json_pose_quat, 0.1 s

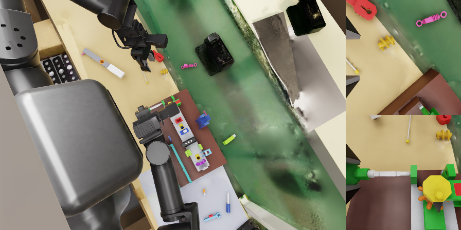R 161 139 97, 1 45 -89, -2 -89 -45, 30. L 285 320 102, 11 -35 -93, -67 -72 19, 54. Camera 192 -67 973, 8 16 -98, 88 -48 0
{"right": {"position": [0.161, 0.139, 0.097], "rotation": [0.233, -0.972, 0.012, -0.001], "gripper": 0.030}, "left": {"position": [0.285, 0.320, 0.102], "rotation": [0.146, 0.920, -0.345, 0.115], "gripper": 0.054}}

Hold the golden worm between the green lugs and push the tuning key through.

{"right": {"position": [0.162, 0.139, 0.097], "rotation": [0.232, -0.973, 0.012, -0.001], "gripper": 0.017}, "left": {"position": [0.313, 0.309, 0.085], "rotation": [0.121, 0.957, -0.256, 0.065], "gripper": 0.060}}
